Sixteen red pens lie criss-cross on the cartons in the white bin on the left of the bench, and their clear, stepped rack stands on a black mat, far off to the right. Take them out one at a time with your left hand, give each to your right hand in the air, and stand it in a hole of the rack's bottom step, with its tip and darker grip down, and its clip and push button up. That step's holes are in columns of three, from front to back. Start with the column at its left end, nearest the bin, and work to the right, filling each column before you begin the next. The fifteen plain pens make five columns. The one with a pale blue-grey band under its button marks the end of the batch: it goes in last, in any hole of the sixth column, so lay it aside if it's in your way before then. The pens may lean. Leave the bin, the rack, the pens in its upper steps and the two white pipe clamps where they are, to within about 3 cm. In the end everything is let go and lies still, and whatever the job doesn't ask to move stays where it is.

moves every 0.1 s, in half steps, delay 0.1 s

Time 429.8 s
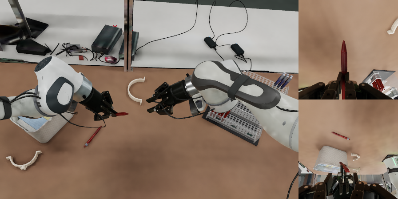C555 R515694376423564494507499400043e616610280 L483711377559580501516487598009e377615289

R472546516 L565506516479466488492
R477538519 L558506516485474491492
R480530521 L549506520489478491492
R485524521 L536508522491482492492
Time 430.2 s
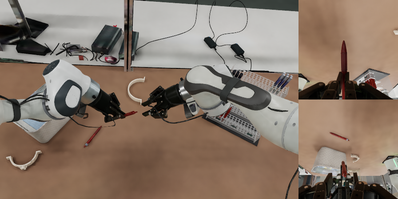C555 R511698375424564494507499400043e614611282 L493710375562578501501497600009e380616291

R482524522 L522510525494486494492
R480526521 L512512526496488495492
R478528522 L506512525498490496492
R480528521 L504512524498490496492
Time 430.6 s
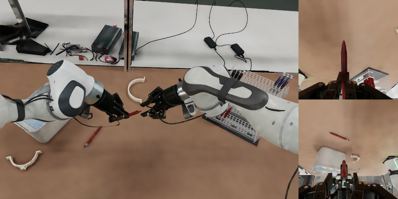C555 R509700375424564494507499400043e614611283 L495710375563578501499499600009e381617292

R480528521 L505512522498492496492
R479528520 L505510522499492497492
R480528521 L506510517499492497492
R483524520 L507506511499494497492
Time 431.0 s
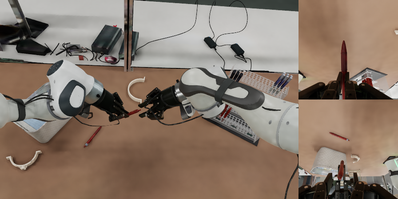C555 R507701375424564494507499400043e613611285 L495711377563577503496500600009e381618293

R487522522 L504504505
R489518522
R492516521
R492516521 L498496499
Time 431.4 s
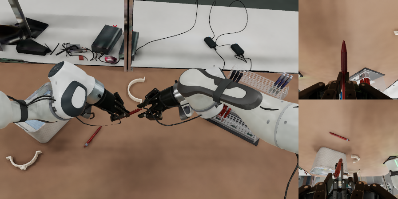C555 R507702375424564494507499400043e613612286 L496712378564577503495500600009e382619294

R492516521 L498496499
R492516516 L497498498
R493512512 L497498498
R496506507 L498498496
